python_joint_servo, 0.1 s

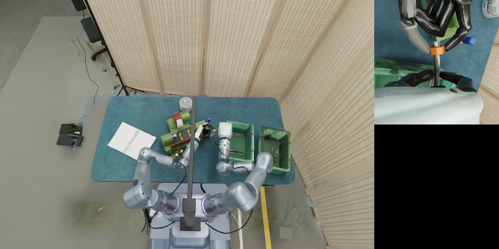R joints 44 -93 33 -120 -31 98 -79, 454 -181 233, 34 5 -94, 93 15 34, 8, tips 1 107 99, -20 120 129, -26 79 87, -42 75 79, -59 69 78. L joints -69 -112 -32 -88 26 68 -14, 446 -134 234, 16 -99 -1, 99 16 0, 23, tips 2 93 115, 21 117 144, 30 69 105, 44 68 91, 58 62 77. Camera -152 -7 1407, 48 3 -88, 3 -100 -2
right.servo_j([0.765, -1.615, 0.584, -2.097, -0.536, 1.714, -1.386])
right.gripper.move(0.008)
right.move_thumb(0.001, 0.107, 0.099)
right.move_index(-0.020, 0.120, 0.129)
right.move_middle(-0.026, 0.079, 0.087)
right.move_ring(-0.042, 0.075, 0.079)
right.move_little(-0.059, 0.069, 0.078)
left.servo_j([-1.198, -1.963, -0.564, -1.533, 0.446, 1.188, -0.243])
left.gripper.move(0.023)
left.move_thumb(0.002, 0.093, 0.115)
left.move_index(0.021, 0.117, 0.144)
left.move_middle(0.030, 0.069, 0.105)
left.move_ring(0.044, 0.068, 0.091)
left.move_little(0.058, 0.062, 0.077)

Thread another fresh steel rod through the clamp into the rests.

right.servo_j([0.770, -1.614, 0.590, -2.101, -0.528, 1.713, -1.392])
right.gripper.move(0.000)
left.servo_j([-1.200, -1.963, -0.565, -1.533, 0.448, 1.185, -0.247])
left.gripper.move(0.000)
left.move_thumb(0.002, 0.092, 0.116)
